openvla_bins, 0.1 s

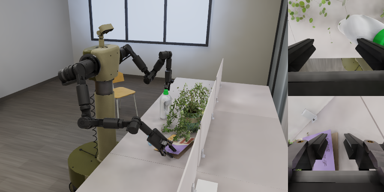R 185 370 1647, 69 65 32, -51 74 -44, 34. L 208 -34 2274, -2 95 32, -32 30 -90, 78. Camera 958, 0 -94 -34

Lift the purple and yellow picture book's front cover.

131 126 130 137 129 120 165 128 128 128 128 128 128 255
